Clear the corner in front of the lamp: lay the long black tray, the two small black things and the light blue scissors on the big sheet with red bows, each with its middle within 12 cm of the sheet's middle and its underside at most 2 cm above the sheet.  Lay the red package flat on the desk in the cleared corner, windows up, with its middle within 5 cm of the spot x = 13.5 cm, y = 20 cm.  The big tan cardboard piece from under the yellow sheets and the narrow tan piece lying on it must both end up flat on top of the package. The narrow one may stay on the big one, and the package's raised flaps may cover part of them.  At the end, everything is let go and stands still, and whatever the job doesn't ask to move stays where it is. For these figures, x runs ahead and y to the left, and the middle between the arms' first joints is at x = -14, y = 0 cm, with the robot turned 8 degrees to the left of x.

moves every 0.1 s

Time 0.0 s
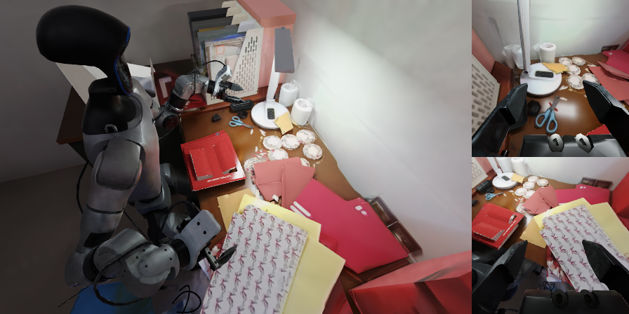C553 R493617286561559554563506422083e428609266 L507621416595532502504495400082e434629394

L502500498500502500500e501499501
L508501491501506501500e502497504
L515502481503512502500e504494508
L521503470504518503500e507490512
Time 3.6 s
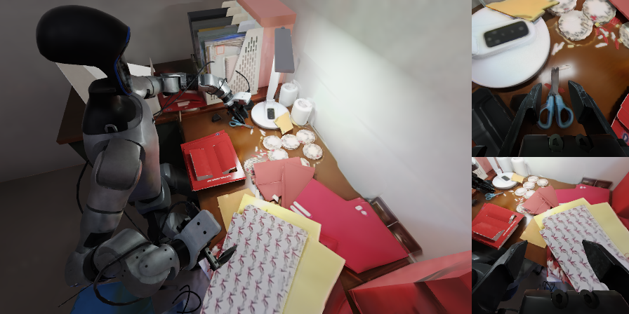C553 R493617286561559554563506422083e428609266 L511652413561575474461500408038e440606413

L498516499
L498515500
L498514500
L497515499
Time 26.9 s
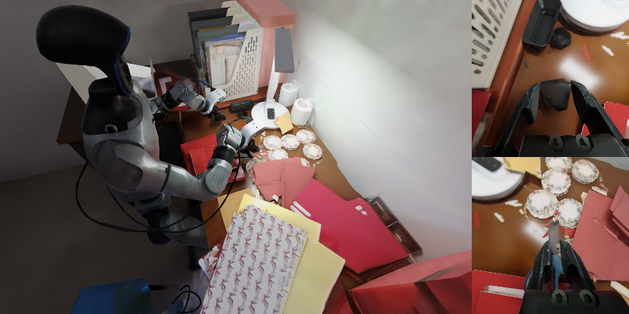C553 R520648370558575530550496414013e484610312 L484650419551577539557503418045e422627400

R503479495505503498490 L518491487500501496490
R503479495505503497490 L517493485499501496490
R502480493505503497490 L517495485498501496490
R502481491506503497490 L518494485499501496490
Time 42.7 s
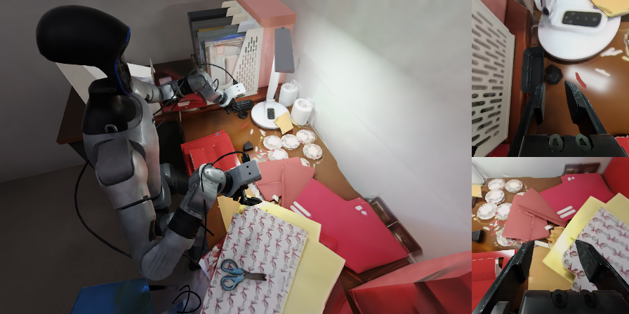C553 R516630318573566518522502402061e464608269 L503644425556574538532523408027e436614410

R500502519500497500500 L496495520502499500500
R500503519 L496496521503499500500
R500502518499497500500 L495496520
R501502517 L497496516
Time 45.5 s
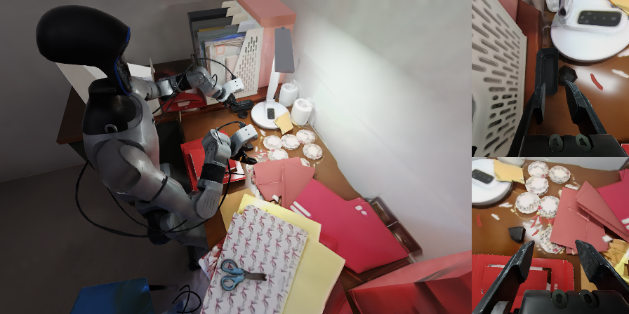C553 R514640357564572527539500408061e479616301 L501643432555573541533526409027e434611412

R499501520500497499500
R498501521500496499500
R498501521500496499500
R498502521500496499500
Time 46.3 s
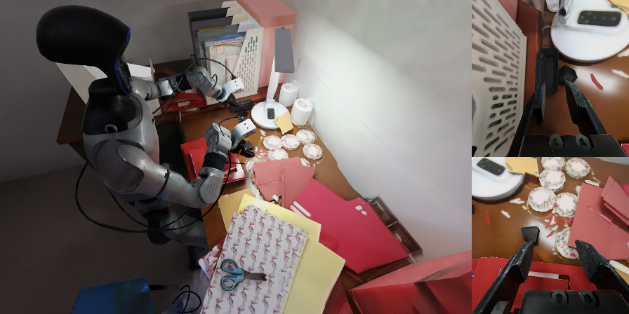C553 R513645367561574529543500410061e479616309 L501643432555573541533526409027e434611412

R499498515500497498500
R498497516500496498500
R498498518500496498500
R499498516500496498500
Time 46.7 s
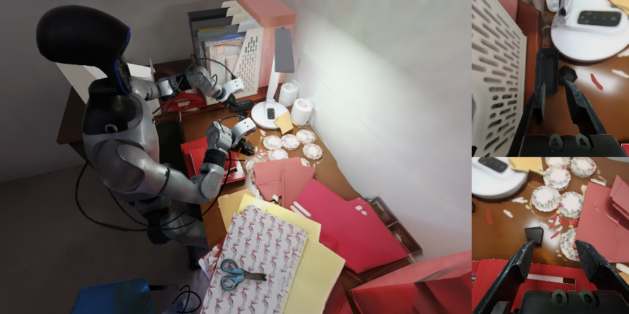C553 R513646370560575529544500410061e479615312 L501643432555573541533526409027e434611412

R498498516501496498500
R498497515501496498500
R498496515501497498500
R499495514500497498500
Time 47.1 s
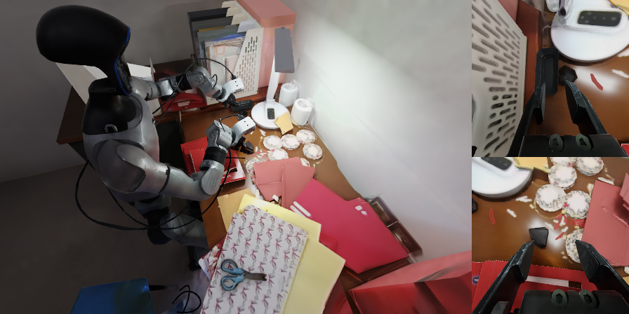C553 R512648373558575530545500411061e479615314 L501643432555573541533526409027e434611412

R499495513500497498500
R499496513500496497500
R498496513501496497500
R498495513501497497500
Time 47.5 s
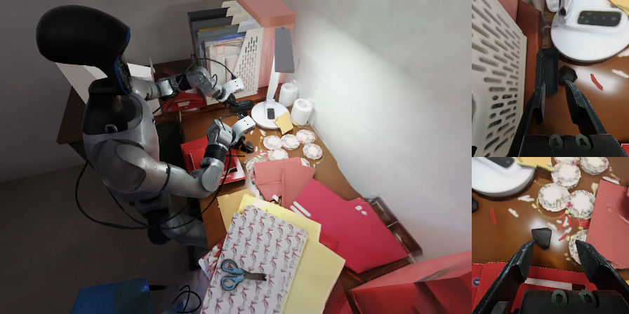C553 R512649375558576530546500411061e479615316 L501643432555573541533526409027e434611412

R498494513501497498500
R499494512500497498500
R499495512500496497500
R498495513500496497500
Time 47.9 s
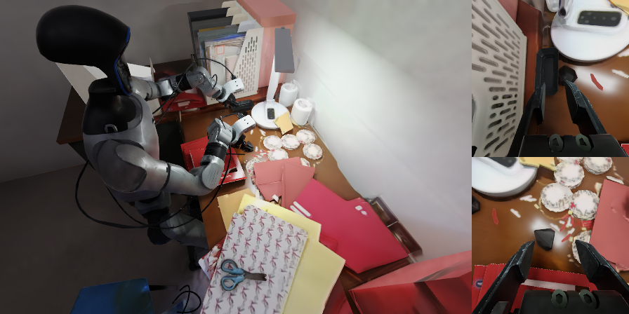C553 R512649377557576530547500412061e479614318 L501643432555573541533526409027e434611412

R498495513501496497500
R498495513501497498500
R499494512501497497500
R499493511500497497500
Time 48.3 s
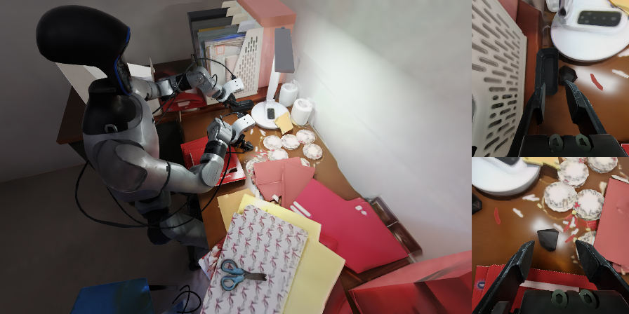C553 R511650378556577531547500412061e479614319 L501643432555573541533526409027e434611412

R499493509500497497500
R498493508501497497500
R498493508501497497500
R498492508501497497500
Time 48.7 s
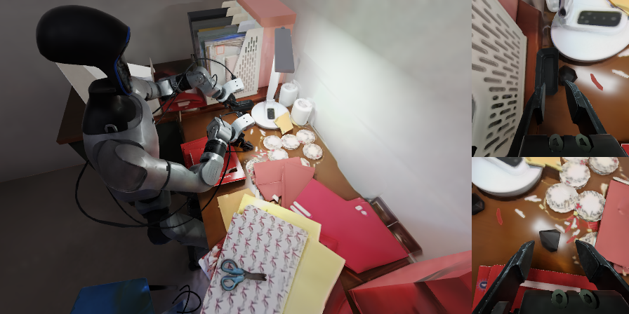C553 R511649380557576531548500412061e478613320 L501643432555573541533526409027e434611412

R499494506501497498500
R499496504
R499498502
hold
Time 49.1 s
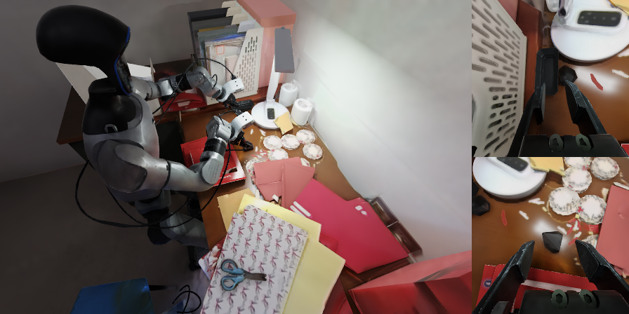C553 R511648381557575533550500413061e479613320 L501643432555573541533526409027e434611412

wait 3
R504504502500501500500 L503504501500501500500
R507508505500502500500 L507509503
R509512505499503500500 L509513506
R509513505499503500500 L508515507
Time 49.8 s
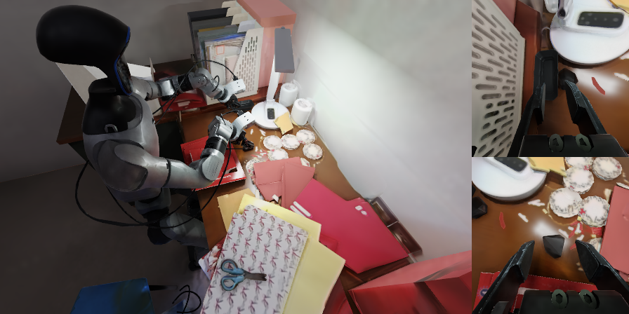C553 R513650383558575532549500413061e478612322 L504645433556572540532525409027e435611412

R509513504500503500500 L508516505
R507510503 L506512504501501501500
R504511501 L503513502
R502514500 L501514501
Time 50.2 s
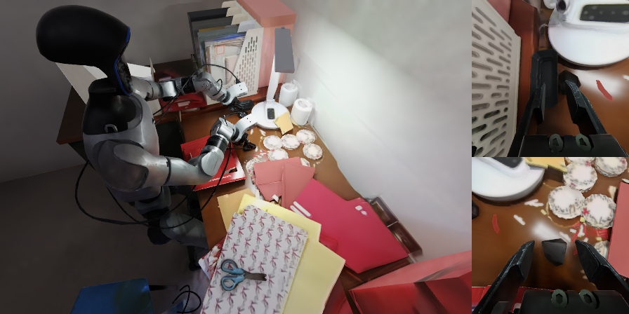C553 R515654384559575531547500412061e478611325 L506649434556572540531526409027e437611411

R501517500 L500516501
R500516499 L498515500
R500513498 L498513500
R499510498 L498512499
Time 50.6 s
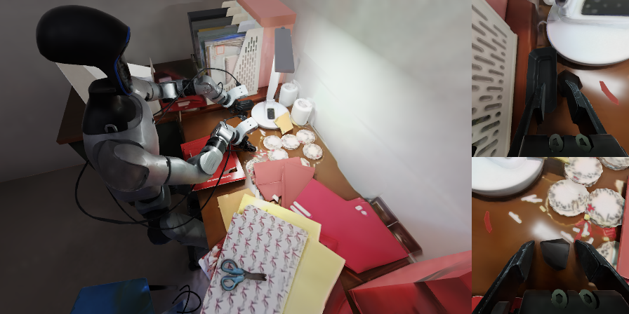C553 R516658384559575531547500412061e477612326 L506652435557572540531526409027e437612411

R498508499499501500460 L497510499500500502473
R498505499499501500460 L497507499500500502473
R499504499499500500460 L498506499500500501488
R499503498499500501460 L498505499
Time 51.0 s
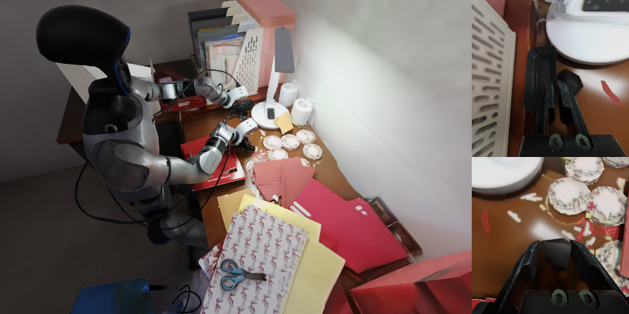C553 R515659384559574531546500411045e476612326 L506653435557572540531526409004e437612410

R499503498499500501460 L498505499
R499503498499500501460 L497506499
R499497498 L497500499
R499491498 L497494499
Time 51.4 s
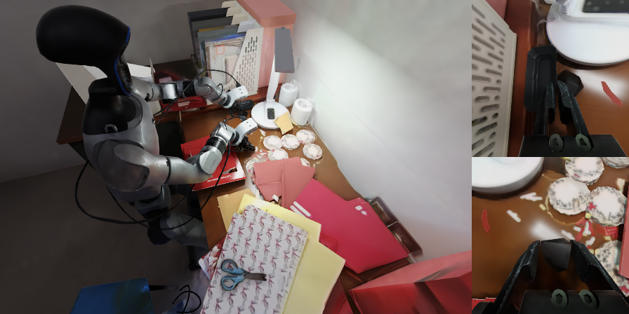C553 R515659384559575530547499412045e476612326 L506653435557572541531527409004e437612410

R498485500 L497488498
R499481503 L499483499
R499480504 L501479500
R499480503 L503476502
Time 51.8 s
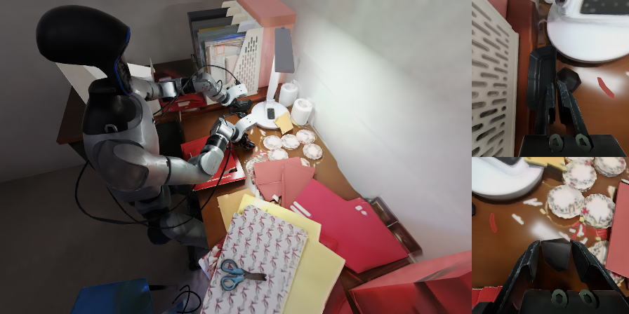C553 R515654383559575530547498412045e478611325 L505650434555574540530527409003e437611411

R499480502 L503476502
R499480502 L503476501
R499486503 L503482501
R499492503 L503488501
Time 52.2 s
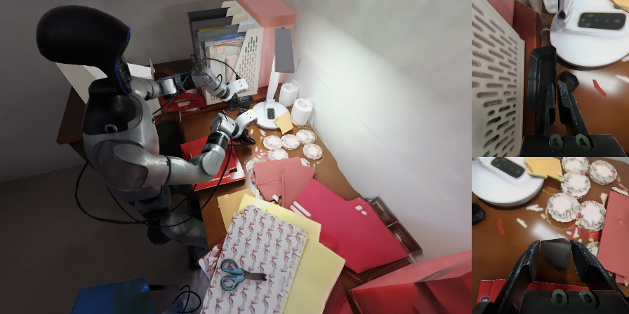C553 R515649383559575530547498412045e479610325 L505645434555574540530526408003e438609412

R500496502 L502492502
R500496502 L503492502
R500496503 L503493502
R500496503 L503493502
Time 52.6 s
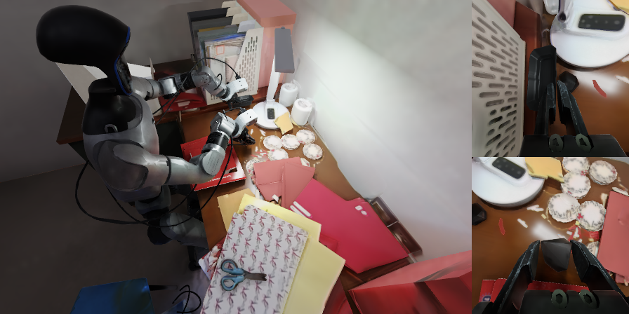C553 R515648384559575530547499412045e479610325 L505644434555573540531527409003e438609412

R500497501 L502494502
L502496501
L501498500
hold
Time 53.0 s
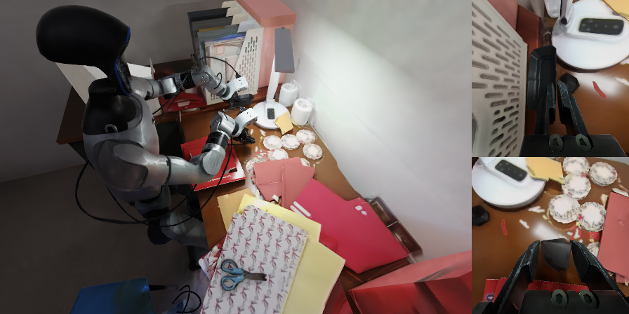C553 R515648384559575531547500412045e479610324 L505643435556573540531527409002e438608412

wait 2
R501498494 L501499494500502500499
R501496489501501499490 L502497488500504500499
R500495486501501499490 L502497484501505501499
R498494487501501499490 L501499482501506501499
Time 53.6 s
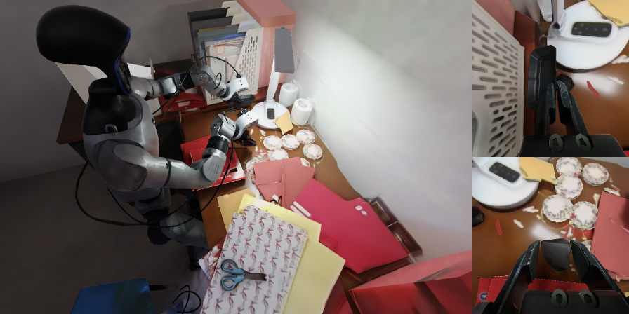C553 R516646380560574530545500411045e480611321 L506641431558572539527527408002e438609412

R498493487501501499490 L502499481500506501499
R498494486501501499490 L502499481500506500499
R499494486 L500501482500506501499
R499494488500501499490 L501499483500505500499
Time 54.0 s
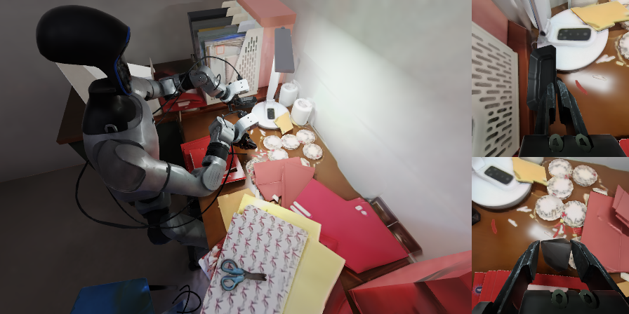C553 R516644374562573529543499410045e480613316 L508639425561571535521528406002e438609412

R499494488 L500502483500505502499
R499495487501501499490 L500502482500505502499
R500495485501501499490 L500501482501506501499
R499494486501501499490 L501499481500506501499
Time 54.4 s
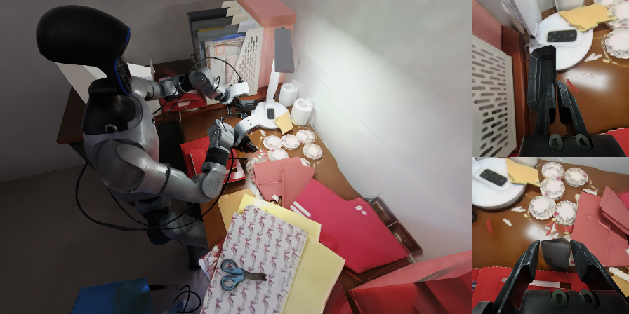C553 R516643370563572529542499409045e480614312 L508639420562571532516529406002e439610411

R499493486501501499490 L501499481500506501499
R499494485501502499490 L500501481500506502499e502497501
R500494485 L501500481501506501499e501496502
R500495487501501499490 L501501482500506501499
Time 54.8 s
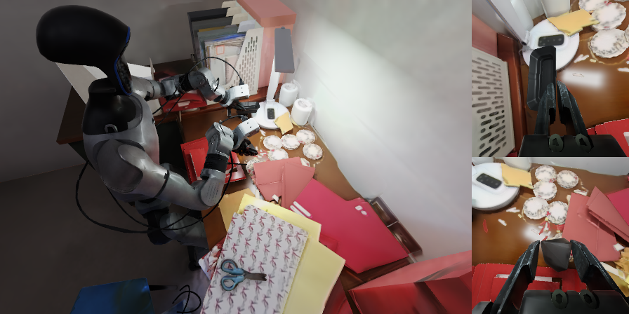C553 R516640365565571528540499408045e480615307 L509637415564571529510530405002e440609411

R500495487 L501501482500506501499
R499495486500501499490 L501500482500506501499
R500494484500502499490 L501500481501506501499
R500495484 L501500480501506501499
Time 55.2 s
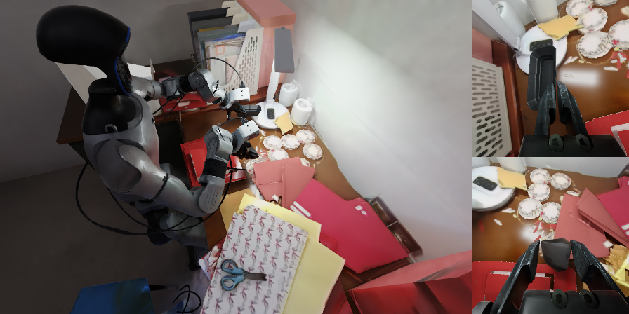C553 R516638359567570527538499408045e480615302 L510636408567570525503531405002e441609411

R500495484501502499490 L501500481501506501499
R500495485 L501500481500507501499e504494501
R500494485501502499490 L501500481500507501499e504493502
R500495486 L500501482500506501499
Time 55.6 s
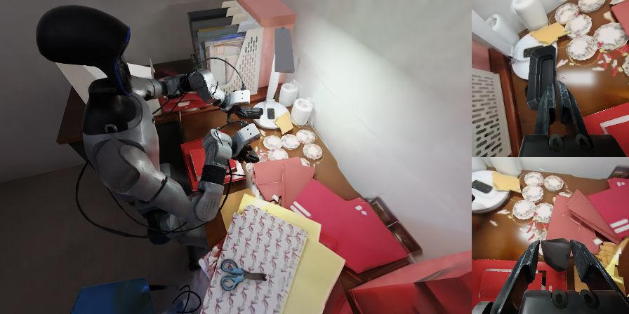C553 R517636354568568526537499407045e479615298 L510635403568570521497532405002e443608411

R500496485501502500490 L500502481500505501499
R500497484 L501501481500506501499
R500496483500502499490 L501501481500506502499
R500496484 L501500482501506502499
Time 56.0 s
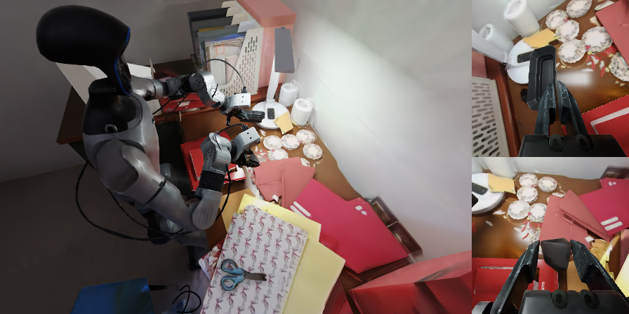C553 R517635349569568525535500406045e478614294 L511634398570570517491532406002e445608410

R500496484501502499490 L501501481501506502499e507494499
R500497483 L500501481501506501499e506493500
R500496483501502500490 L500502481500506501499
R501496485 L500502482500506501499
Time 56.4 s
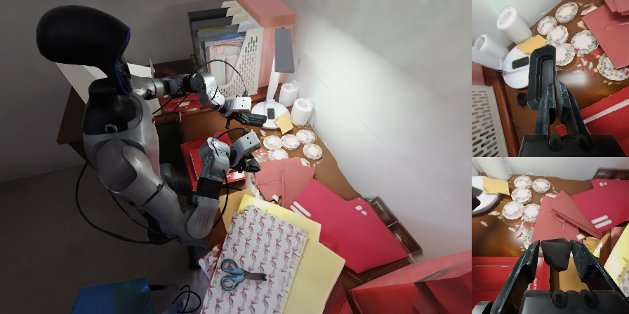C553 R517633342571567524533500406045e477614288 L512633391571569513484534407002e447606409

R500497485501502500490 L501501482500505501499
R500499484 L500501482500506501499
R500499483500502500490 L500501481500506502499
R500498482500502500490 L500500482501506501499
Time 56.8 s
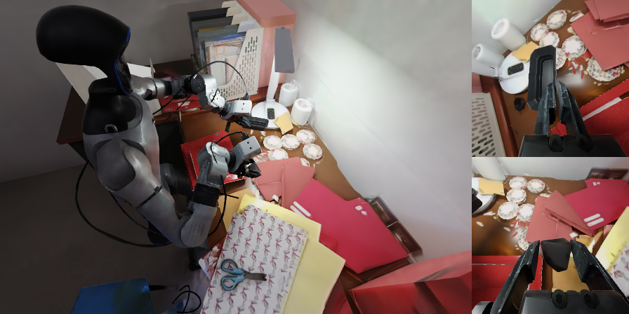C553 R517632337571566523531500405045e475612284 L513632385572569509478534409002e450605408

R500498482500502500490 L500501481501506501499e508494496
R500498482501503500490 L500501483501505502499e508494497
R500498483 L500501480500505502499
R500498484 L500503483500504502499
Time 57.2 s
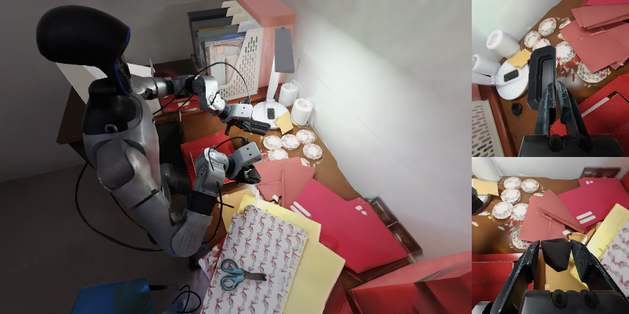C553 R517631331572566522529500404045e472611279 L513631379572569505472535411002e453604406

R501498484500502500490 L500503484500505501499
R500499483 L500501484500505501499
R500500481500503500490 L501501482500505501499
R500500481501503500490 L501500482501505501499
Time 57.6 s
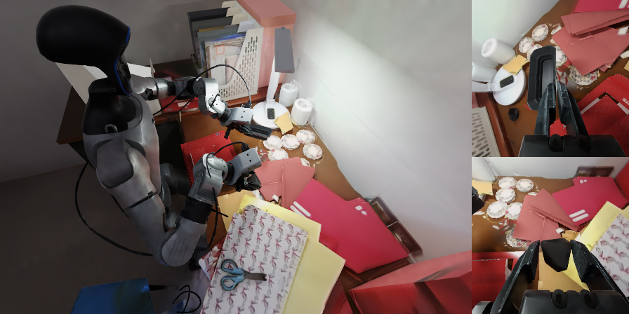C553 R516631326572566521528501404045e469609274 L514630373573569500467535412002e455604404

R500499482501503500490 L500501482501505501499
R501498481 L500502483501505501499
R501498481500503500490 L500502483500505502499
R501499482 L501501485500504502499e507495494
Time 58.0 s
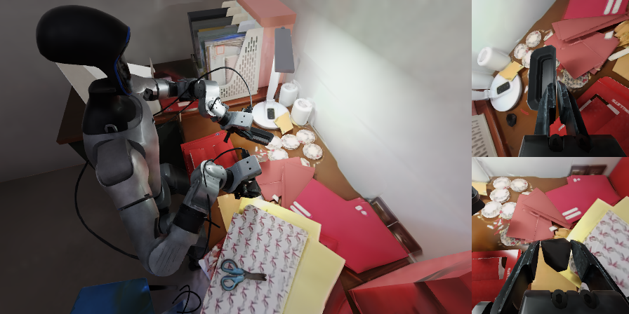C553 R516630320573566520525501403045e465607270 L514629367573569497462536415002e458603401

R500500483 L500501484500504501499
R500500481500502501490 L499503482500504501499
R501499481500503500490 L500502481500505501499
R501499481501503500490 L501501482500505501499
